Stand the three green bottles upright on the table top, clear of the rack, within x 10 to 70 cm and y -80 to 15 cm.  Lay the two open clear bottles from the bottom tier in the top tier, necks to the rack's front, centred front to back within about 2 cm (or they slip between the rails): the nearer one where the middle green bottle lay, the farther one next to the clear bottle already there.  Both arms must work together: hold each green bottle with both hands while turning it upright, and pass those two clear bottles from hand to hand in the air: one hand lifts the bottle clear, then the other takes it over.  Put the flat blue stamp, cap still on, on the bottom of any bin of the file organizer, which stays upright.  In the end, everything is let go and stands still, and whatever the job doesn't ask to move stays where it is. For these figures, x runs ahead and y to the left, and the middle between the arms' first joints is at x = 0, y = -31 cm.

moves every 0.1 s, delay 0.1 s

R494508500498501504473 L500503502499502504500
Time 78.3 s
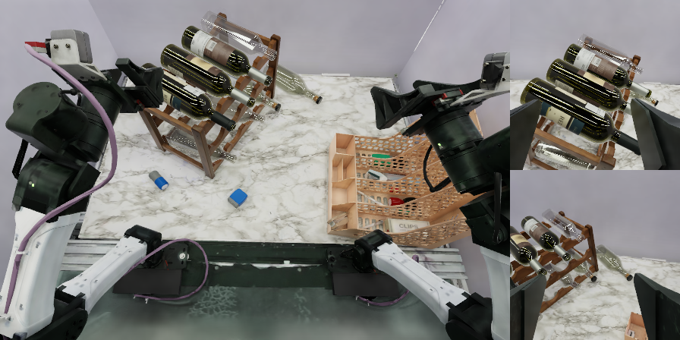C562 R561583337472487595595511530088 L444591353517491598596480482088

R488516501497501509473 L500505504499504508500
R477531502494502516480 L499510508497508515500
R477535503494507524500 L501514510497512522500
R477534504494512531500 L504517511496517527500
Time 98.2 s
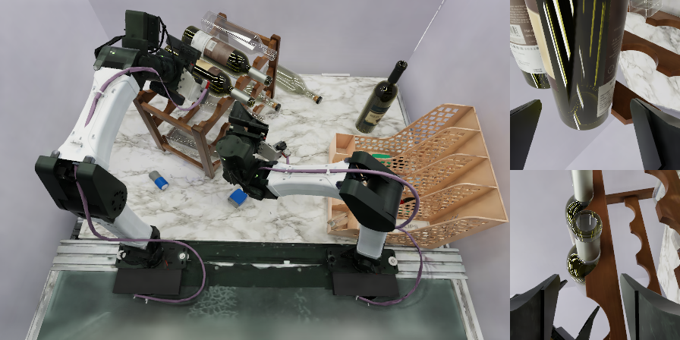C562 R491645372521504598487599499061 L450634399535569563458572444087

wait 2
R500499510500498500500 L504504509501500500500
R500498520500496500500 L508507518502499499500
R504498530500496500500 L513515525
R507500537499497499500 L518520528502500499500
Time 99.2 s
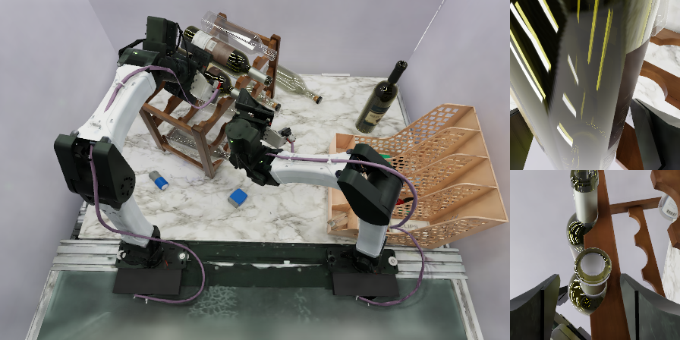C562 R495644382522504598486599499061 L456644408537571560458571443087

R500503507499498499460 L501495501501499500460
R500500504500498500472 L500497499500499501460
R500500504500498500472 L501497499500499501460
R500500504500498500472 L500497499500499501460
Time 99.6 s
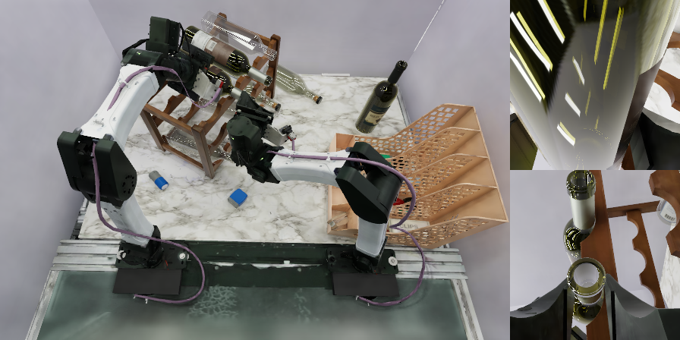C562 R496645385522505597487599498029 L457644410538570561458572444073

R501488504499498498490 L502489498499499499490
R502477502498498496490 L503481497498500497490
R503464500498499494490 L505471496498500495490
R505452497497499493490 L507462494498501493490
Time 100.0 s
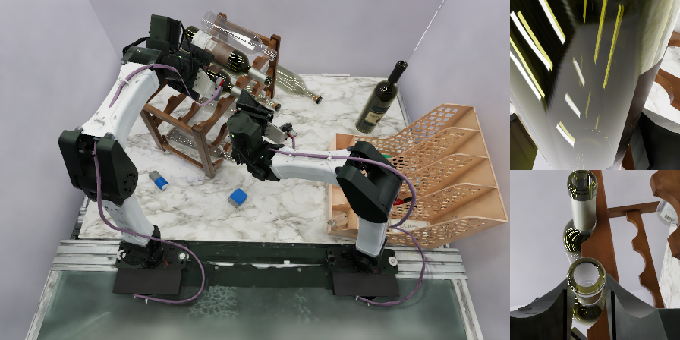C562 R496644386522506597489599497029 L457644410536571561460570442073

R508444493497498492490 L511455491499502491490
R511441491497498492490 L515453489499503489490
R522443486497497489490 L526458483499502486490
R531444483497496487490 L535462478500501483490
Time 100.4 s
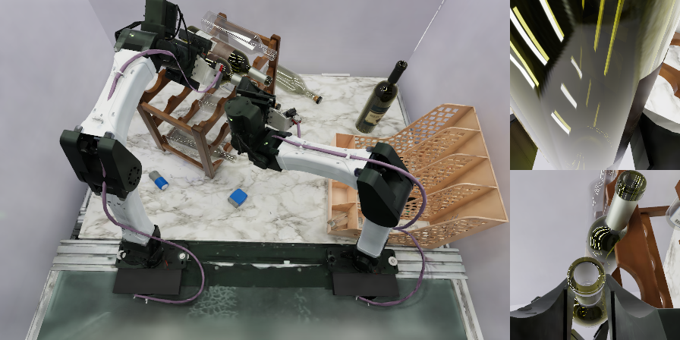C562 R497632386522507597496600494029 L458635409538571559465570438074

R545444477497494484490 L550465470500499480490
R554440473498492482490 L558463464501497477490
R560436470499491482490 L564457457503496475490
R561436468500490483490 L565455454504495475490
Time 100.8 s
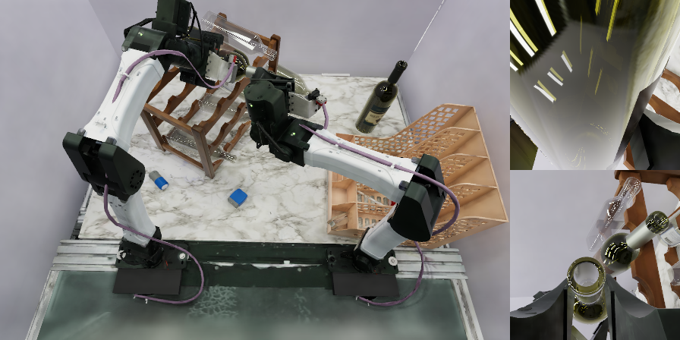C562 R509619381519509598516598487029 L471632403546568556480570432074

R559438471500490483490 L565456456505494475490
R558440474500490482490 L566458460505493475490
R554444481500490481490 L564464467505492473490
R549447485500489480490 L562467472506492472490
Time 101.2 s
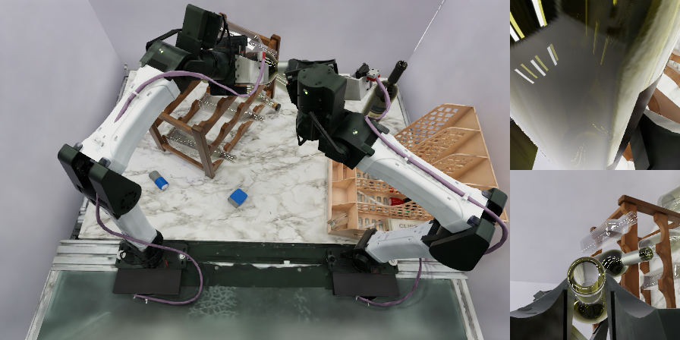C562 R527604372512511599539591485029 L490627390555560559502569428074

R541454492500489479490 L557473479507491471490
R535459496500488480490 L553476486508491471490
R529463502501489480490 L549479493509491472490
R525466506502489480490 L545480498510490472490
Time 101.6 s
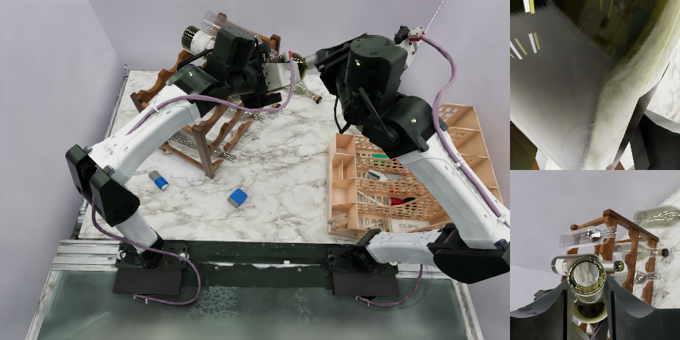C562 R538596370505516599561578485029 L507628383561550562525562425074

R519471512504490480490 L541484504510489472490
R517475517504490479490 L540488509509489472490
R515480522504492478490 L541492514509489471490
R514482524505492477490 L543494517509489470490
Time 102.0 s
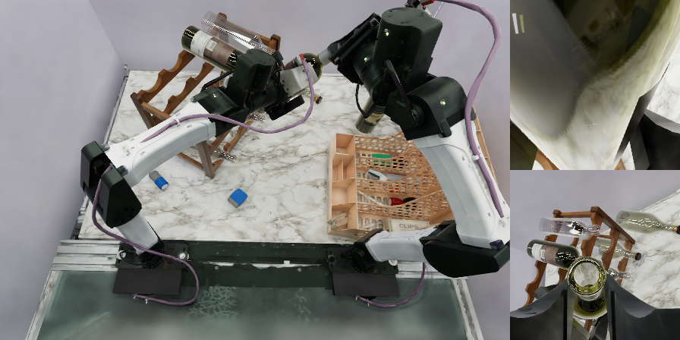C562 R544593373494523597581558491029 L521632381563535569551549429074

R510486526505492477490 L541496519508489470490
R507489527506492477490 L539497520508488470490
R504490529506491477490 L537497522508488470490
R501493530506490477490 L535498522508487470490
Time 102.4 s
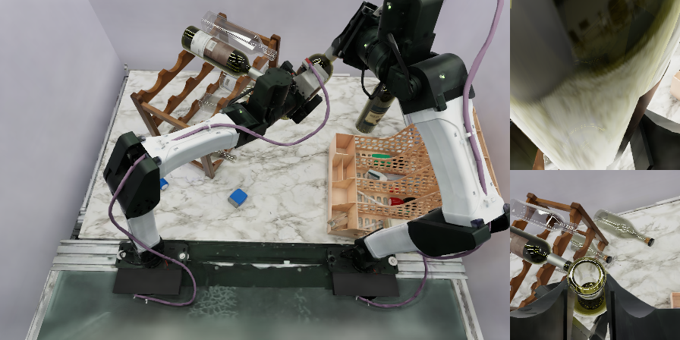C562 R547596380490530595594535498029 L534640386562520575569532435074

R500494529506490477490 L534497522507487470490
R499494528506490478490 L533495521507487470490
R500488524508492482490 L529487518507489474490
R501481520510493486490 L524479514507491478490
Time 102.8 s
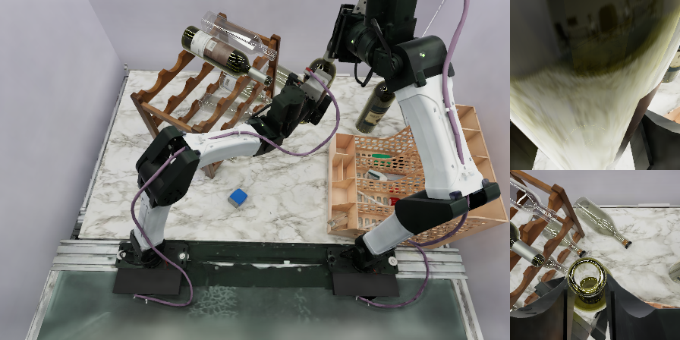C562 R547604389488540591599510509029 L545650392556508583582511444074

R501474512512496493490 L514472508508494485515
R501469507513498498490 L508467503508496489515
R502467504513500501490 L504466500509498492515
R502465504513501503490 L501469501508498494500
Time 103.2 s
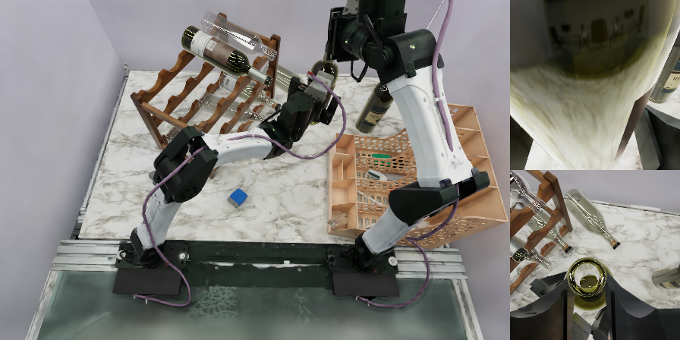C562 R547607392487544589599499515029 L550651394552501586586502448086

R501464505514502504490 L498474503506498495500
R501463505514502505490 L498477504506498496500
R500463505514502506490 L498479503505498497500
R500464505514502506490 L493485492504499497500
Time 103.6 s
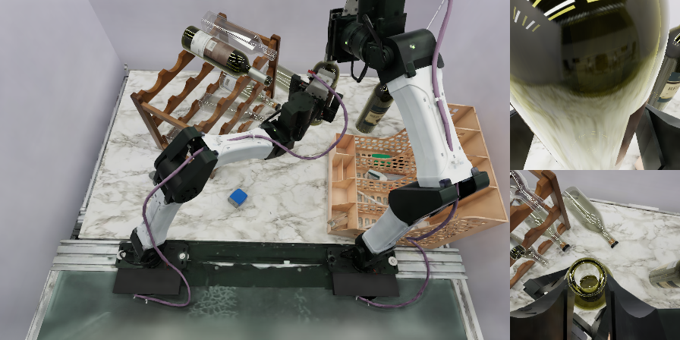C562 R547607392487544589599497516029 L551647394551497586586501449087

R500468505512502505490 L487493480
R500472513514497505490 L474500460500501502500
R500475520516492505490 L463498444500502504500
R507487532516489505490 L451480453502504511500
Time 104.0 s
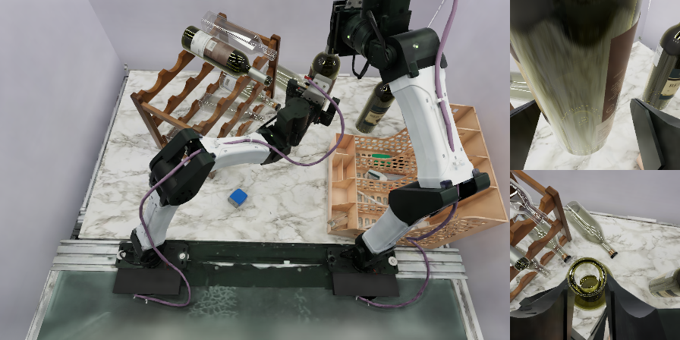C562 R547601394486537592599499516029 L547649389550497586587503450087

R514501541515487504490 L444463471504506516500
R530513543514492503490 L441460492504508523500
R543519542514497502490 L440475503502510531500
R547506510514508503490 L441495508498511538500
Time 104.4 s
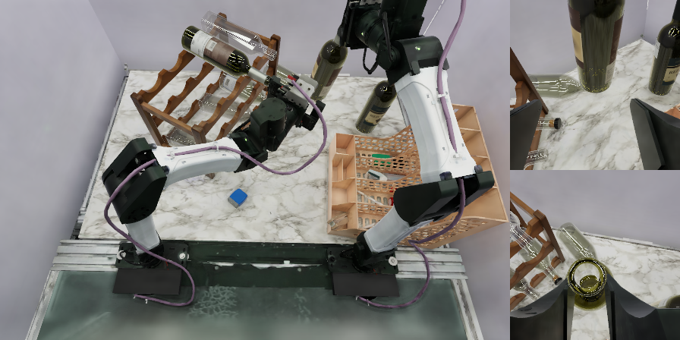C562 R557606405483528595598500518029 L531633380553495584584515448087

R547486479514516504490 L447508506496513543500
R535474476514515503490 L452507502495515543500
R527468487514512503490 L451499500495516541500
R517483516510506503490 L449495500496516540500
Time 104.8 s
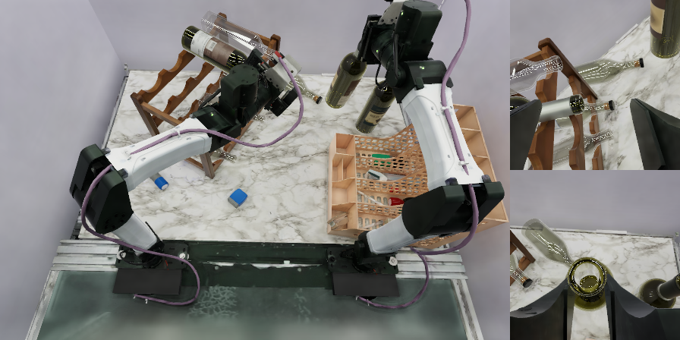C562 R572611403497524597600498504029 L514627387557512581571543444087

R511514537502502503490 L447496501497515539500
R509536549494500502490 L447504503497516539500
R507543554492499502490 L447511505496516539500
R507539552492499502490 L448516509496516538500
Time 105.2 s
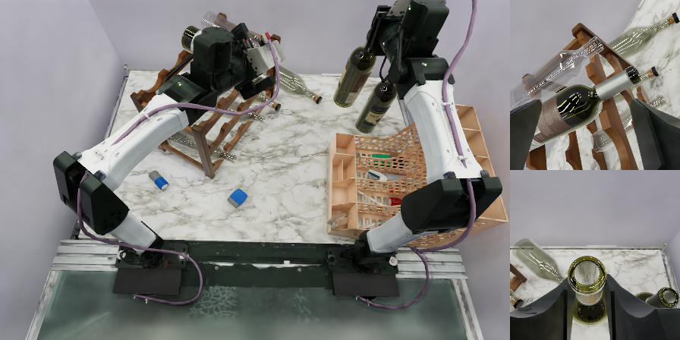C562 R577612411502521598600498498029 L498619392557528577548565441087

R506530547494498502490 L451521514497516538500
R507523545496498502490 L454533520496516538500
R507524543495498502490 L455541524496516538500
R507530542493498502490 L455544529497516537500
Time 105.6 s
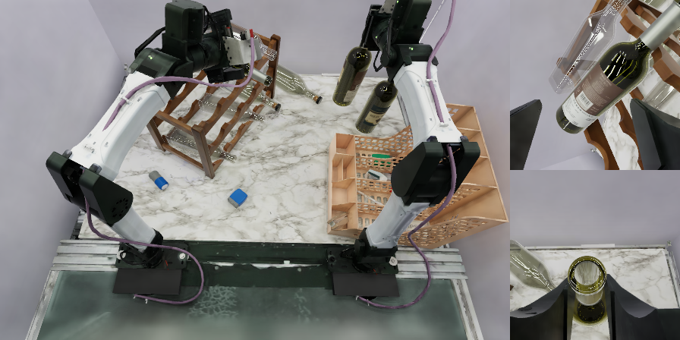C562 R581621426504527596600498497029 L481617401551541575518580443087

R507536541491498502490 L455543532499516535500
R505534534492498502490 L458542535500516533500
R504529528494498502490 L461542536501516530500
R502521515495498502490 L471537530501515524500
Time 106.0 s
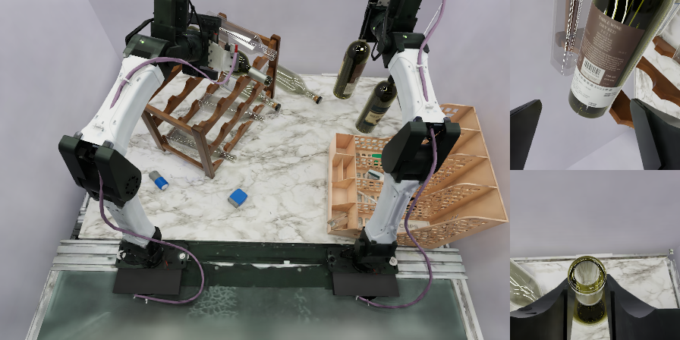C562 R584626438505529596600499495029 L468624412543553573488583446087

R499512507496498502490 L478532523500513519500
R498507501497498502490 L490521510499510511500
R498506500498497502490 L498512503498508505500
R498509500497497502490 L502507497497505501500
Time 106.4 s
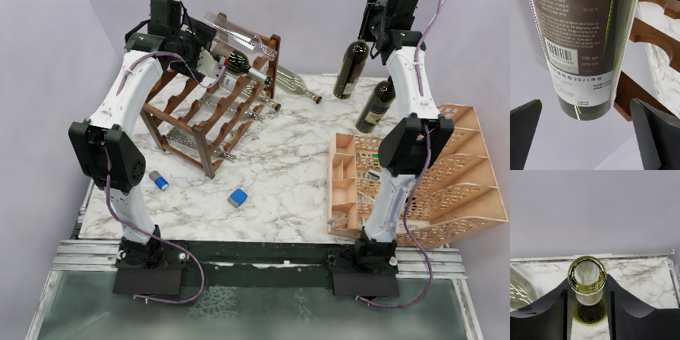C562 R585629442505531595600498495029 L459633422536560571465580451087

R498511500497497502490 L502507496497504499500
R498510500497498502490 L501510496495503498500
R499510500497499501490 L501512496495503498500
R499509500 L500512496495502498500
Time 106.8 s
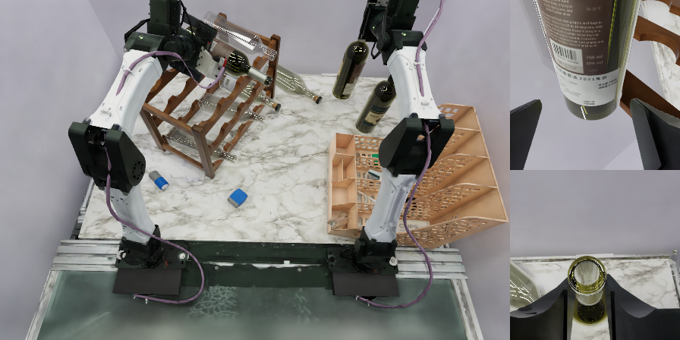C562 R585629442503531595600499497029 L459632422538559571461580454087

R499508501 L499511497495501499500
R499505501 L499511497496500499500
R500502500 L500509498497500500500
L500506499
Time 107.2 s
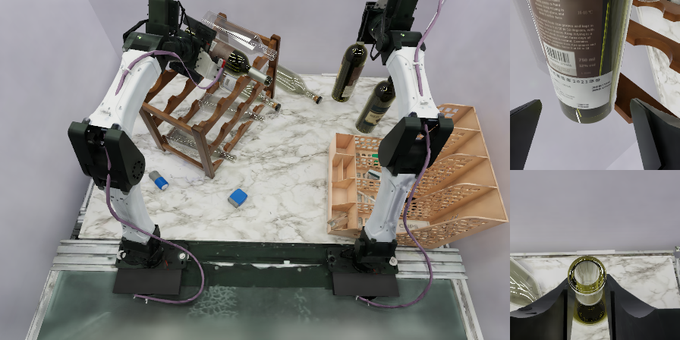C562 R585631442503534594600499497029 L459633422540560569461579453087

R500496500 L499505499
R500496500 L499505499
R500496500 L499505499
R500496500 L499504500
R500496500
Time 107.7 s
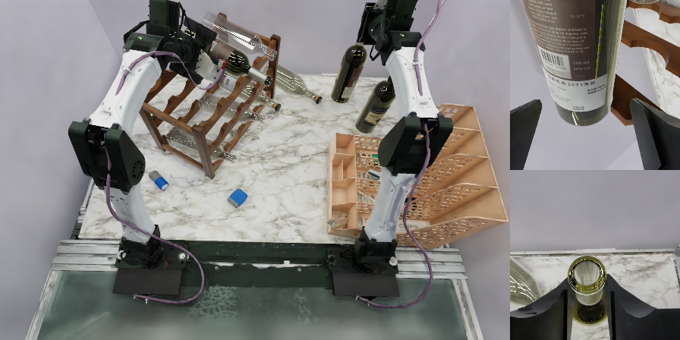C562 R585632442503534594600500497029 L459635421540562568461578452087

R500496500
R500496500
R500496500
R500496500
R500496500
R500496500
R500497500
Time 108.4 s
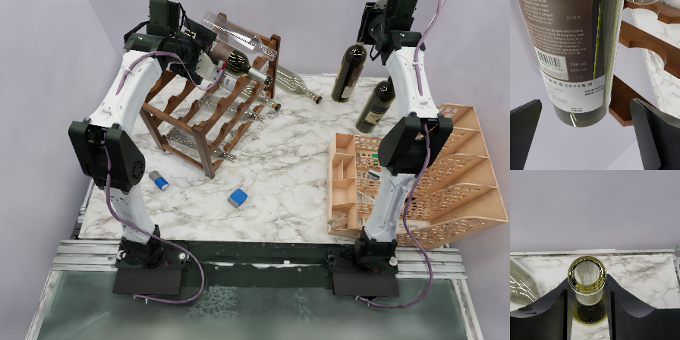C562 R585632442503534594600500497029 L459635421540562568461578451087

R499498500
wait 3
R500509497496500500490
R500519495491500500490
R500526495488500500490
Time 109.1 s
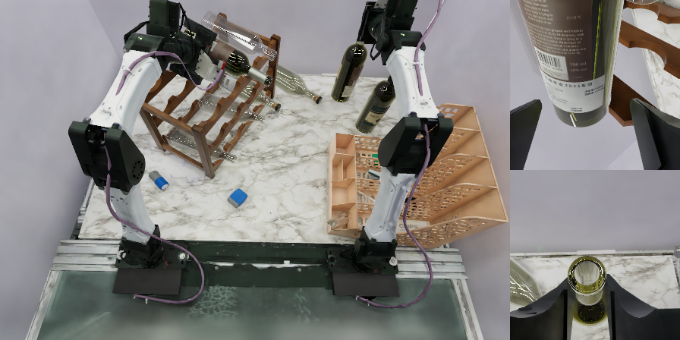C562 R585631442503534594600500497029 L459635421540562568461578451087

R500532495485500500490
R500539497484500500490
R499545496482500500490
R500543497484500500490
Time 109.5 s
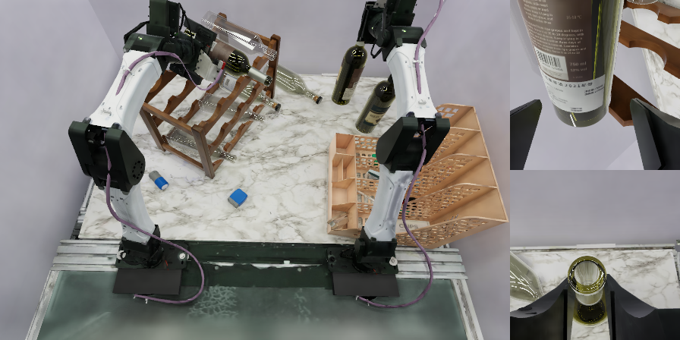C562 R585633442503539592600500497029 L459635421540562568461578451087

R499537499486500500490
R500528498490500500490
R499521497492500500490
R499518495493500500540
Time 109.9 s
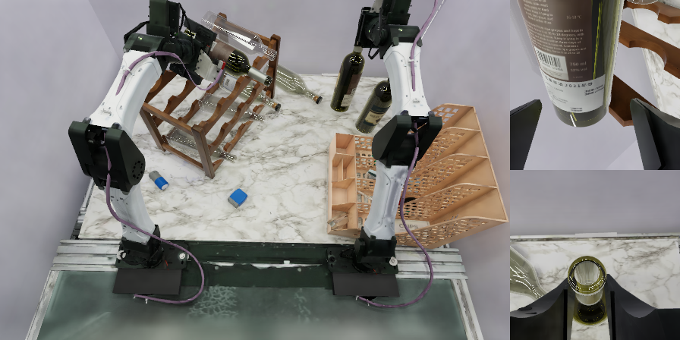C562 R585639443503546589600500497029 L459635421540562568461578452087

R499518495493500500540
R500517496494500500540
R500528494490500500511
R500535492488500500507
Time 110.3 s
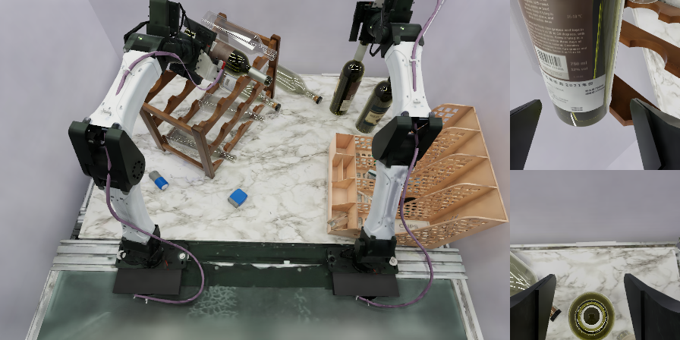C562 R585634444503541591600500497070 L459635421539562568461578452087

R499535492488500500500
R500533492488500500500
R500527493490500500500
R500518496493500500500
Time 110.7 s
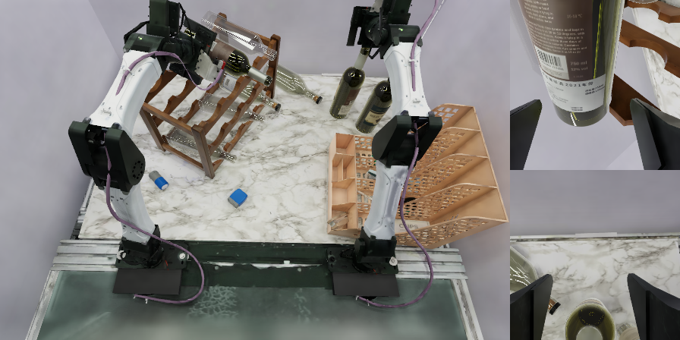C562 R585639442503547588600500497075 L459635422539562568461578452087

R499505489496500500500
R497493481
R494476467500500501500
R491466453500501502500
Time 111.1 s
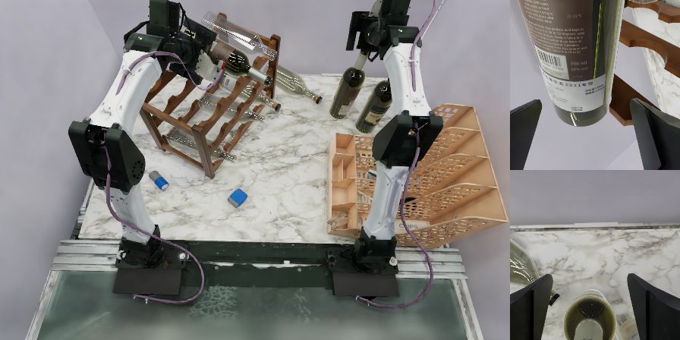C562 R585642439503552586600500497075 L459635422539562568461578452087

R478460447506504509485
R464453446512507515485
R449458452518510523489
R442463464522513527500
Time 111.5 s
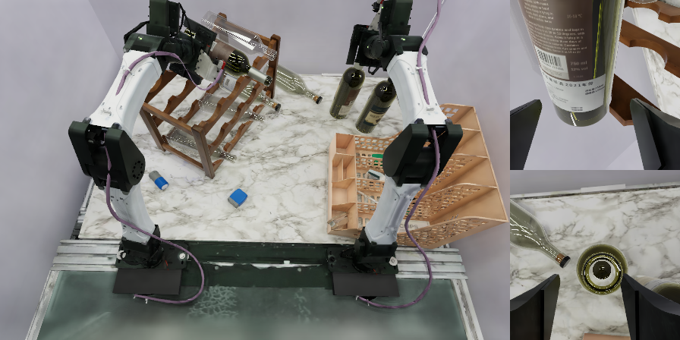C562 R579643422502558582599507493061 L459635422539562568461578452087

R443474473523516531500
R445480476523518533500
R446479477523519534500
R447474476524520535500
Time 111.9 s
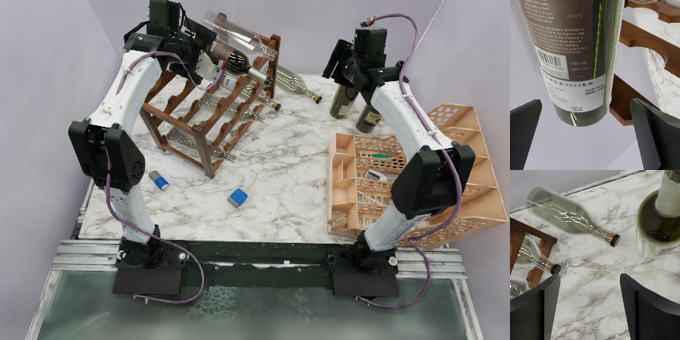C562 R559646409499550587593532483061 L459635422539562568461578452087

R448469476525520536500
R450469475525521537500
R452472475524522538500
R453475474523522538500
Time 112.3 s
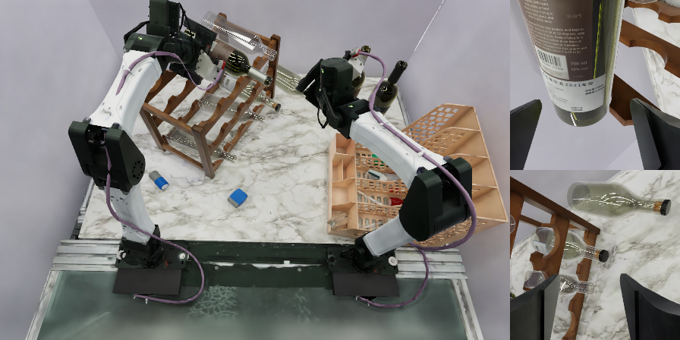C562 R540649398500538593578558476061 L459635422539562568461578452087

R457475478522522539500
R461476481522522539500
R466476490522522539500
R467485495521522538500
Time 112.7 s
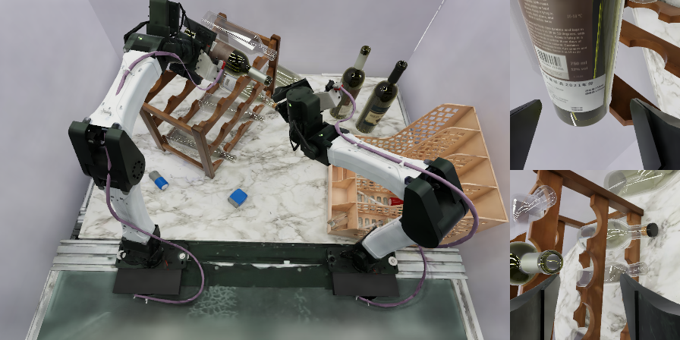C562 R522648390505523597553582478061 L459635422539562568461578452087

R469492501520521536500
R471492503520520536500
R475486506520519536500
R477478509521518536500
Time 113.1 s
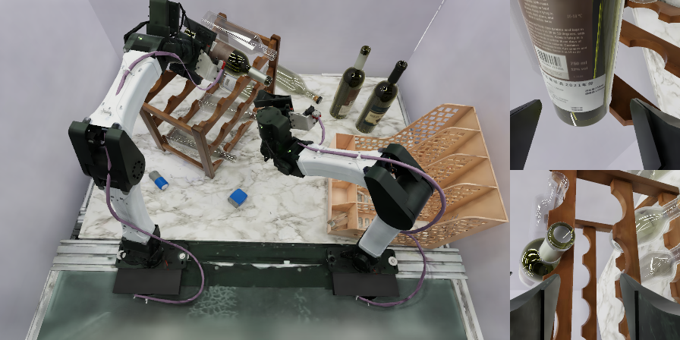C562 R509653389516511598525596485061 L459635422539562568461578452087

R482471509520515532500
R487472507517512527500
R495476503512508519500
R499479500508505513500
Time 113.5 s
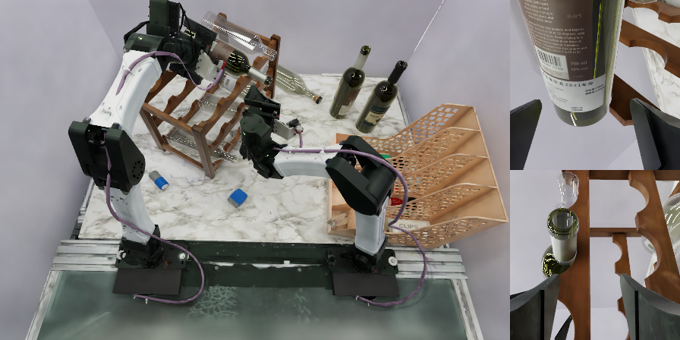C562 R503651393527501596501600499061 L459635422539562568461578452087

R500482498505503509500
R498486498504502506500
R497488498503501504500
R496489498503500503500
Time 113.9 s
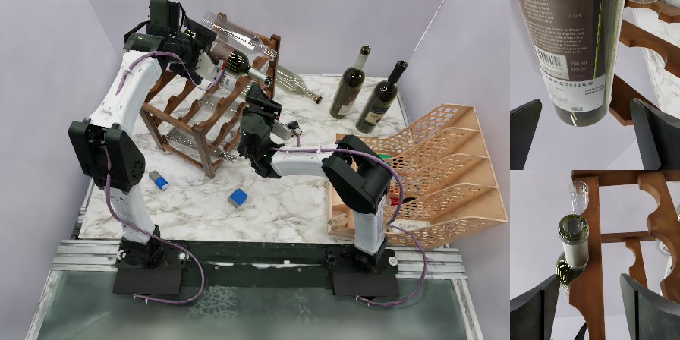C562 R504649393531499595493600503061 L459635422539562568461578452087

R495493499
R497497499
hold
R499503500
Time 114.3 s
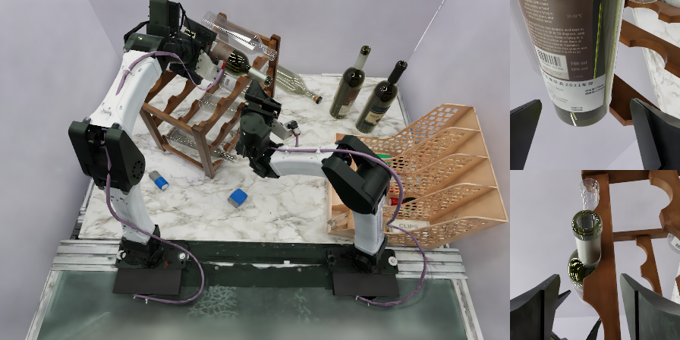C562 R503646393531497595490599506061 L459635422539562568461578452087

R499503501
R499503501
hold
hold
